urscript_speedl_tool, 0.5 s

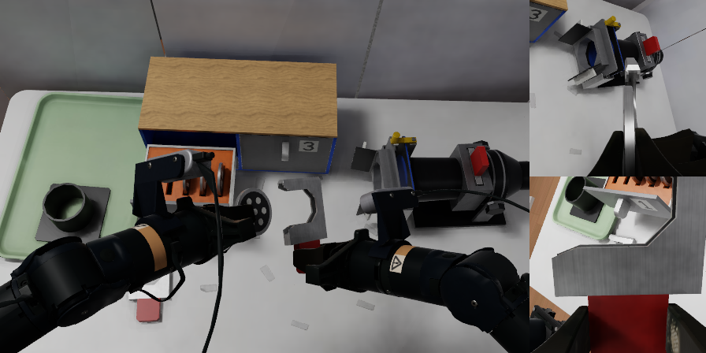R 62 659 214, -69 64 34, 72 60 34, 40. L -26 583 240, 68 53 51, 69 -69 -22, 5. Camera 956, 0 90 45, 100 0 0

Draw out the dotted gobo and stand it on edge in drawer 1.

speedl(in_tool([0.000, 0.001, 0.001, 0.00, 0.01, 0.00]), a=5) # right
rq_move(255) # right
speedl(in_tool([0.066, -0.192, 0.074, 0.65, -0.04, 0.18]), a=5) # left
rq_move(255) # left
